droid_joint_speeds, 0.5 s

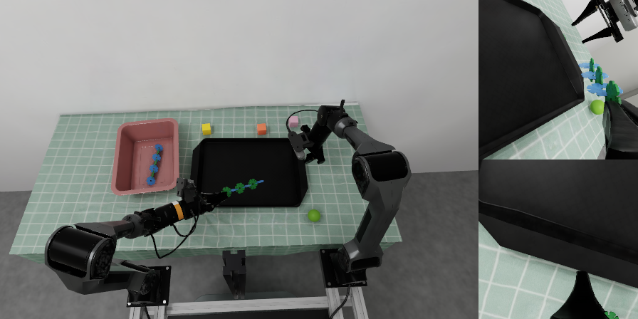R joints 2 111 -76 10 60 -105, 368 -241 88, 1 14 -99, 97 23 5, 47. L joints -20 83 -13 51 -57 -72, 210 57 149, 39 -88 -29, -45 -45 77, 1. Camera -111 20 932, 49 -3 -87, -8 -100 -1

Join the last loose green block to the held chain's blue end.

[-0.18, 0.38, -0.34, -0.22, -0.01, 0.02, 0.52, 0.00, -0.03, 0.01, 0.02, 0.05, -0.70, 1.00]
